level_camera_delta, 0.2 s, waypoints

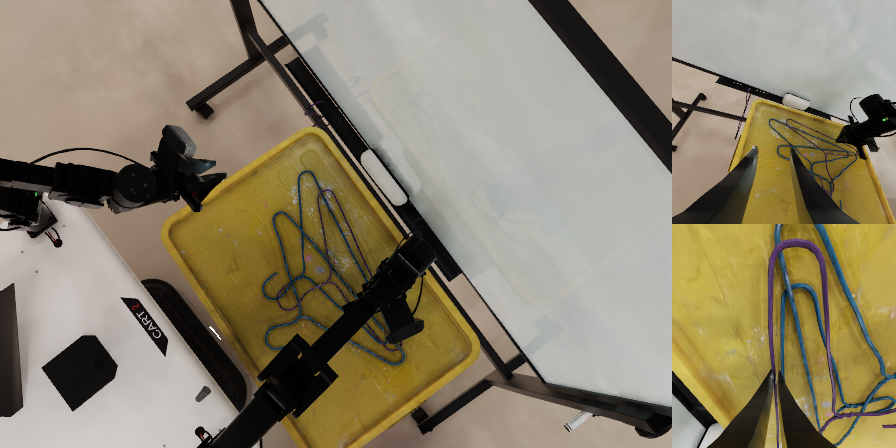R 89 1327 141, -2 100 -4, -91 -4 -41, 6. L -218 1139 345, 78 49 39, 59 -39 -70, 34. Camera 1304, 0 98 21, 100 0 0

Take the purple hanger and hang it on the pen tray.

R464457525508516518494 L483468466494495487501
